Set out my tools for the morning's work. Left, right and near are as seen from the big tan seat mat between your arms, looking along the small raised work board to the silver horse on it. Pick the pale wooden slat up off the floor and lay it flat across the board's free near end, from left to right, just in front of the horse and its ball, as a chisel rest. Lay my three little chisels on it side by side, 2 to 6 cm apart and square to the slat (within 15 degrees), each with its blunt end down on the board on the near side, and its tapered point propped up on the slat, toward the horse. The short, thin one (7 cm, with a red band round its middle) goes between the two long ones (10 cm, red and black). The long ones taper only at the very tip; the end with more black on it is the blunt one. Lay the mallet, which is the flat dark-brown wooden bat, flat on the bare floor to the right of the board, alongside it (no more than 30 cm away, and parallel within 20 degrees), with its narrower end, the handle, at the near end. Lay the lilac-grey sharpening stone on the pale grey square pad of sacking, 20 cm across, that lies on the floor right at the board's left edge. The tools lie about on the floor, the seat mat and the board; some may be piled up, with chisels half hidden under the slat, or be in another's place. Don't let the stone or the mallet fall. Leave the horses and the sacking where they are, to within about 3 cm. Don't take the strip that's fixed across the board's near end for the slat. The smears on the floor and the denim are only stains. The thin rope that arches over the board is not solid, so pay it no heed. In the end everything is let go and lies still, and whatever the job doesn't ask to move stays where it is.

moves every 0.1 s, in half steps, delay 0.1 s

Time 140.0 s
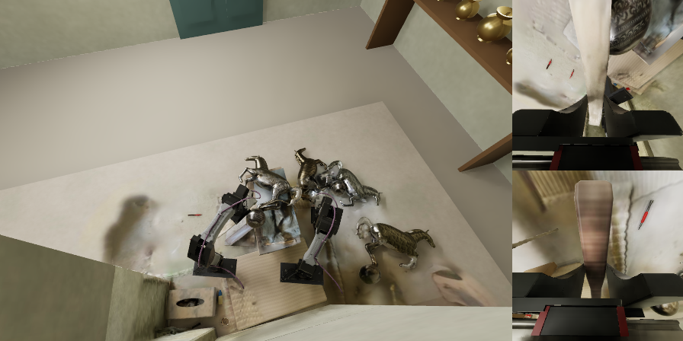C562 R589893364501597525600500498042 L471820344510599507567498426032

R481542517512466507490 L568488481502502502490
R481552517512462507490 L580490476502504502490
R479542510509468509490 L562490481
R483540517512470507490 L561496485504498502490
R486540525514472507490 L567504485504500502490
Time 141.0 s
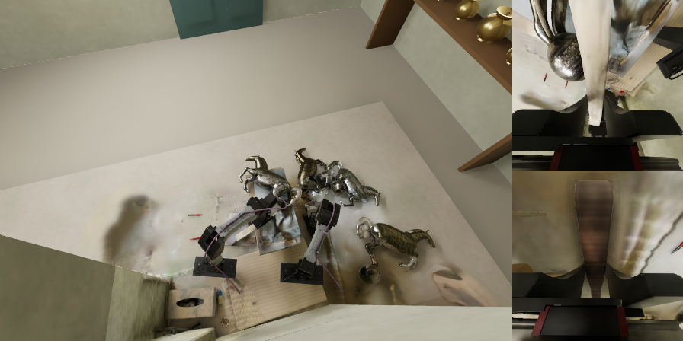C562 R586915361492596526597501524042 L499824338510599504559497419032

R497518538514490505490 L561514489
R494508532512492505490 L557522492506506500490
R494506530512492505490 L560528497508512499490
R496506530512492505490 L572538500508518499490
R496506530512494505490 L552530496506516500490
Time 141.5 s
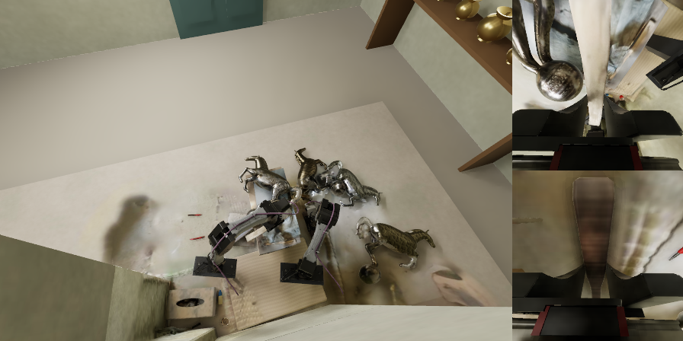C562 R586916362492596527597501525042 L512832337511599504553498415032

R496506530512492505490 L546534502506522500490
R496506530512492505490 L548540506506528498490
R496504530512492505490 L556550508506534498490
R496504530512492505490 L541558509506532500490
R496506530512492505490 L527552512506528500490
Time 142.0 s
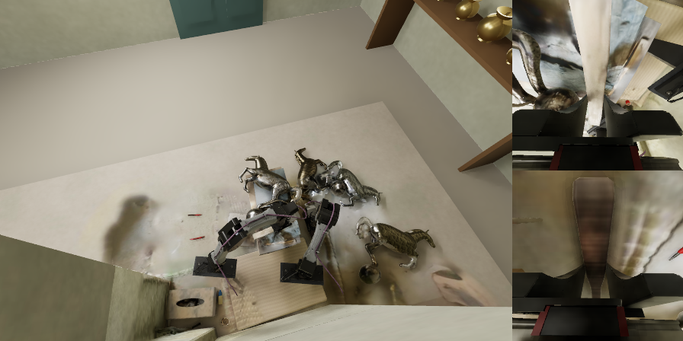C562 R586916362492596527597501525042 L522844340513599504539499408032

R496506530512492505490 L515540513504524498490
R494506530512492505490 L505536508502520502490
R494506530512492505490 L498530500500514504490
R496506530512492505490 L492530497500510504490
R496504530512494505490 L492526499500506502490
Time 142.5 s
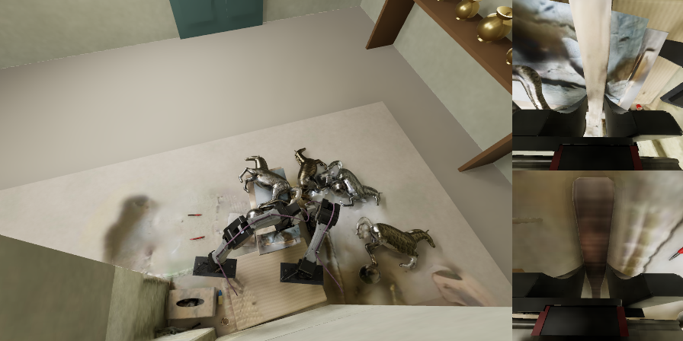C562 R586916362492596527597501525042 L526850343515599506529501404032

R496506530512492505490 L486526497498504504490
R496506530512492505490 L480528496496502506490
R496504530512492505490 L480528498496502506490
R494506530512492505490 L480528498496502506490
R496504530512492505490 L482526497496502506490
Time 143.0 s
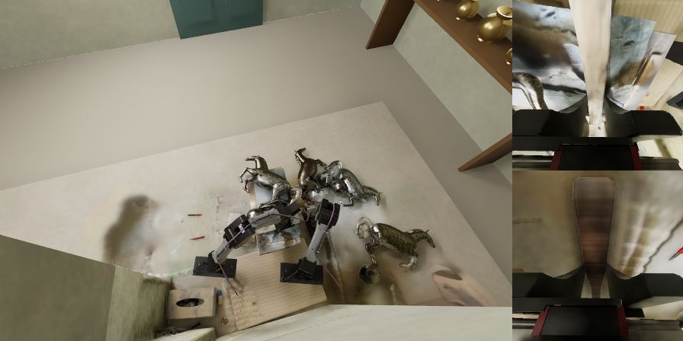C562 R586916362492596527597501525042 L526853345516598506527502404032

R496504530512492505490 L483522493496502506490
R496506530512492505490 L485518491496500506490
R494506530512492505490 L485514489
R496506530512492505490 L487512489
R496504530512492505490 L487512491
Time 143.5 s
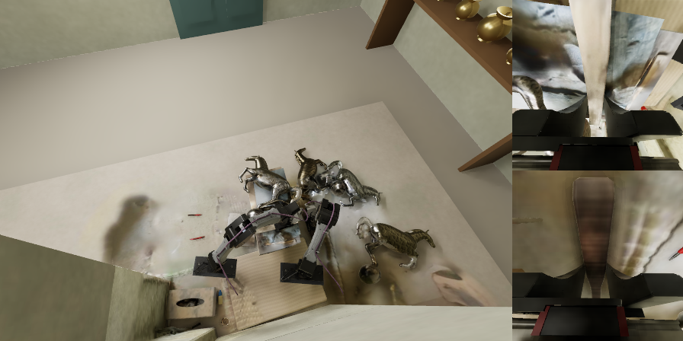C562 R586916362492596527597501525042 L525854346515599506527501404032

R496506530512494505490 L487512491
R494506530512492505490 L487510491
R496504530512492505490 L487510489
R496504530512492505490 L487510489
R496506530512492505490 L487510489
R496506530512492505490 L487510489
R496506530512492505490 L487510489
R496504530512492505490 L489508491
R494506530512492505490 L494504496
R494506530512492505490
R496506530512492505490
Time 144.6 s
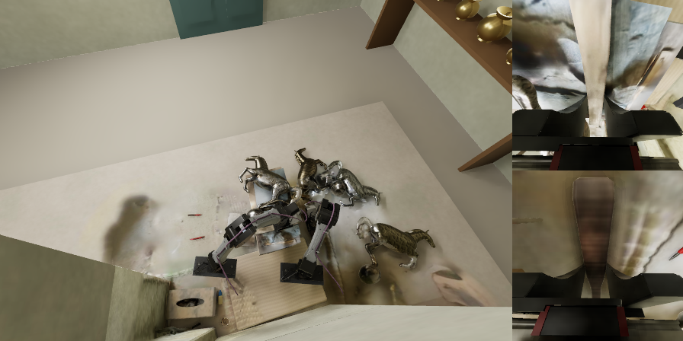C562 R586916362492596527597501525042 L524855345514599504527501404032

R496504530512494505490
R496506530512494505521 L498498498500500500532
R496506530512494505521 L498498498500500500532
R496504530512494505518 L500498498500500500528
R500500500500500500500 L500500500
R500500500
hold
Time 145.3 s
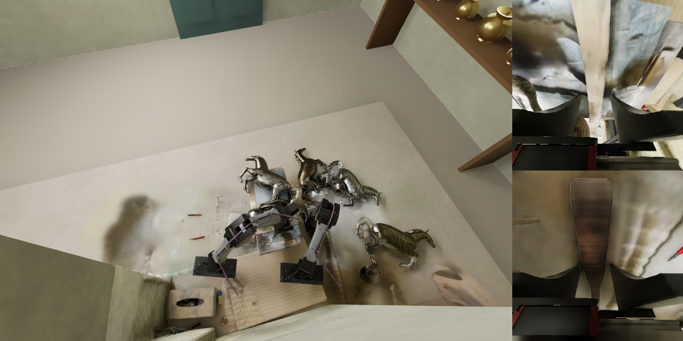C562 R587917362493596527597500525061 L523856345513599504527501404063

hold
R498482502 L500484500
R500464502 L500468500
R502436504500514504500 L502440500498486500500
R503408514503528508500 L512412507498470498500
R515402539509542509500 L519396510501456492500
R525412546509550511500 L518396505503446490500
R531436538507554513500 L504402494501442492500
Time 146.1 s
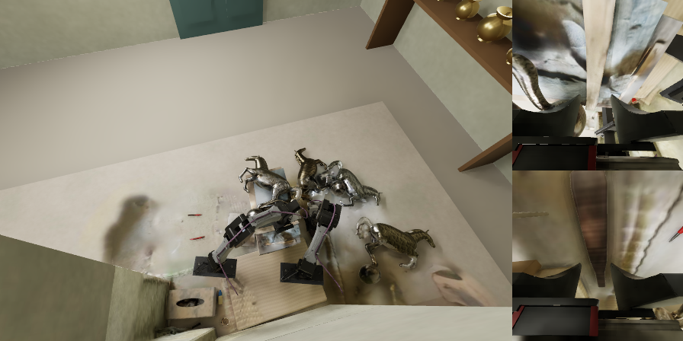C562 R587907358493598520599506508061 L521847342506600499541497409063

R539450543507556511500 L503400488503440490500
R544452552509556509500 L503398488505440490500
R546452556509556509500 L499398486507440490500
R544454554509556509500 L495404486507440490495
R538458549509556509500 L489410487507438492495
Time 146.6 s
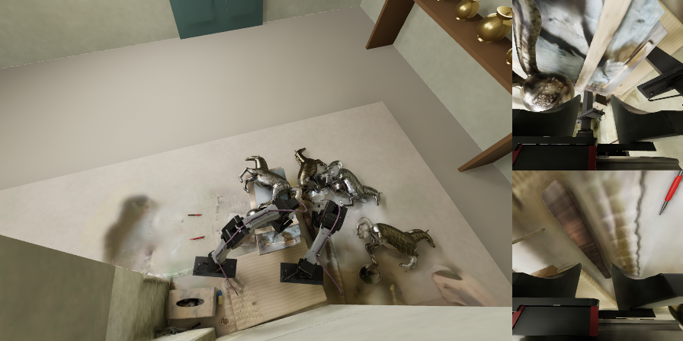C562 R593903359493598517596511473061 L517835337502600497569496428062

R533462543507556509495 L481420490509438493500
R525466538505556510495 L472430494509438493500
R523470538505556510495 L456444493506438494500
R525474538505556510500 L437460487504438500500
R525478538503556510500 L425480486502440504500
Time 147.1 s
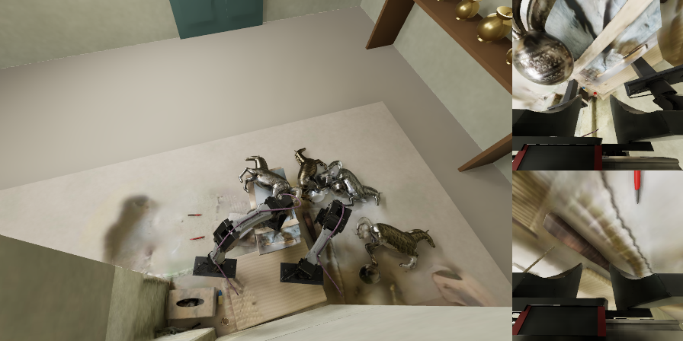C562 R597900362494598517580515442055 L511826334504600498590495457059

R527482536503558510500 L421490490502440504500
R525488534501556510500 L416498496504444504495
R524492530501554510500 L416504498506446502495
R520492528501542508500 L436502501508458501500
R518492527502540506500 L434506503508462503500
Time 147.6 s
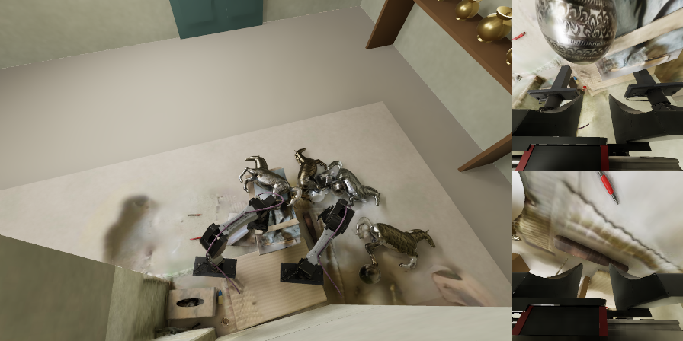C562 R601899365495599515556515419055 L494828331501600495600499491054

R520490528502540506500 L429512507510462503500
R520490528502538506500 L429514507508464505500
R524490526502540506500 L427514506510464505500
R524492526502542506500 L423518506510464505500
R522492526502538506500 L425516504508466507500
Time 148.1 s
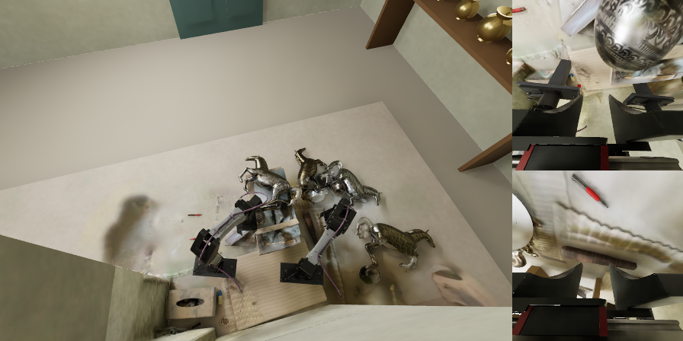C562 R604898367496599514535514407055 L480834331500600494599500514054

R522492528502538504500 L425520508508466507500
R524490528502540504500 L425526510510466507500
R524490526504538504500 L425526506507466509500
R526490526504540504500 L425528506507468509494
R524492524502540504500 L425534512509468509494
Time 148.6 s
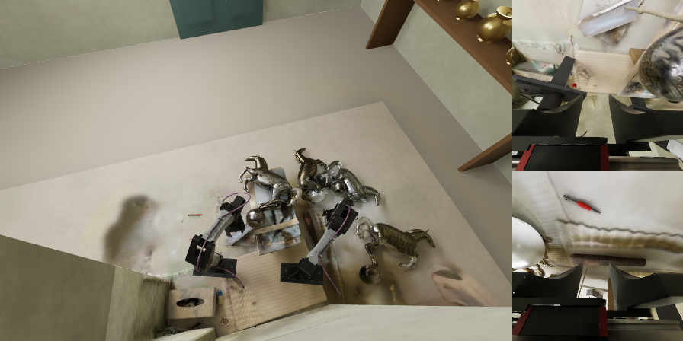C562 R607898369497599512513512402055 L466840332500600494592503538052

R522492526502540504500 L421536510507468511500
R522490526502538504500 L421538508507472511500
R524490526502540504500 L421542510507474511500
R526490526502540504500 L421544508505474510500
R522492522502530502500 L444528504503484510500
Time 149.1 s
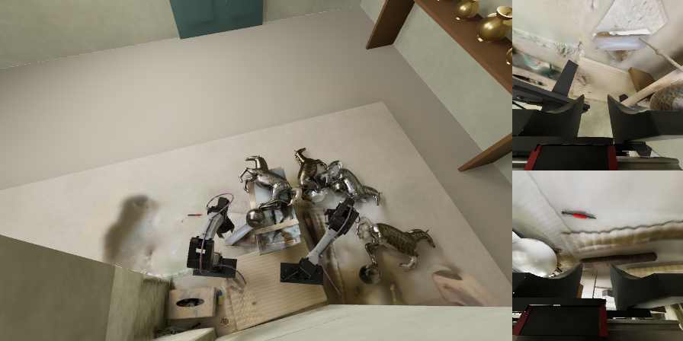C562 R609898371497599510489509401055 L452850334499600497579503561048

R520492522502530502500 L444532502501486510500
R522492522502530502500 L437542505501482510500
R524490524502536504500 L425554504497476512500
R522490522502528502500 L444538496495484512500
R522492522502530502500 L446538498497484512494
